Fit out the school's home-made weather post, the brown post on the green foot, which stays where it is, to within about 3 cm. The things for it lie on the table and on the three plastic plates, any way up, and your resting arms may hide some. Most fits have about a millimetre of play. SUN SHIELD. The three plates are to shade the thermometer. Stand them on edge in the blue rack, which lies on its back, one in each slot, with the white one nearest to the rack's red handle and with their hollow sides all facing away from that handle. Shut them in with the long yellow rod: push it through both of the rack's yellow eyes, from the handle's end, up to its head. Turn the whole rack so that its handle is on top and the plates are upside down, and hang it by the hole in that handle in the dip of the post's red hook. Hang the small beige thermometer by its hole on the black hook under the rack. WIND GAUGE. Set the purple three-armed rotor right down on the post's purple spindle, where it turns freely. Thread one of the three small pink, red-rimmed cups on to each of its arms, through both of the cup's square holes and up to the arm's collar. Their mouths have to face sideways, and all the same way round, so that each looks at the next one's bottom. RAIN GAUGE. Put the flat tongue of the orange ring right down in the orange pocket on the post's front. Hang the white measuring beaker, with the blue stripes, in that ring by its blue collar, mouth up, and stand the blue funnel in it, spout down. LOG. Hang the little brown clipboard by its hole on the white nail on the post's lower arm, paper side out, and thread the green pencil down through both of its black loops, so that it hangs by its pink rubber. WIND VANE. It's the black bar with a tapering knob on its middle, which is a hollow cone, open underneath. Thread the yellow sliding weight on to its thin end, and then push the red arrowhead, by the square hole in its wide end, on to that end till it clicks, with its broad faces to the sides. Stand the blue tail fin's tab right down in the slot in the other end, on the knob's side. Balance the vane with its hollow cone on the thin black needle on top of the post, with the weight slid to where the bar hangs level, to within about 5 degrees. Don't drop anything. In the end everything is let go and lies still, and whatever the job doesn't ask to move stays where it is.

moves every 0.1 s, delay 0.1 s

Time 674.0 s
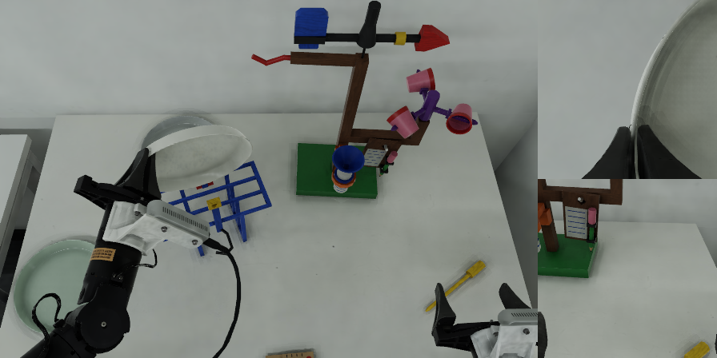C560 R574675302502534594600498499087 L459637340516498599567573491002

L510523522490501507499
L510522522491501507499
L509515517494501505499
L508512515495501504499
L508510515496501504499
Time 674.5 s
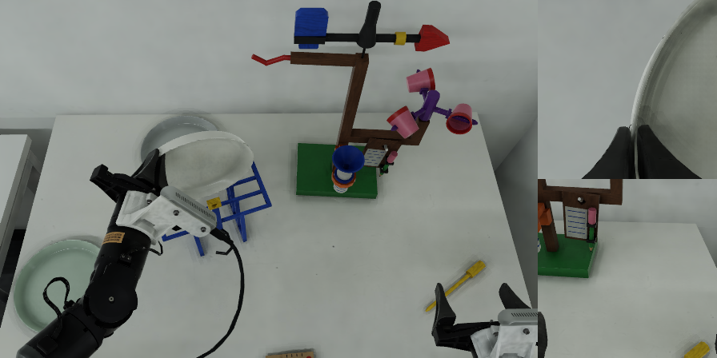C560 R574675302502534594600498499087 L460645345515511598564574482002

L508510515497502504499
L508510514497502504499
L507508514499502504499
L507505514500502504499
L506504515501502503499
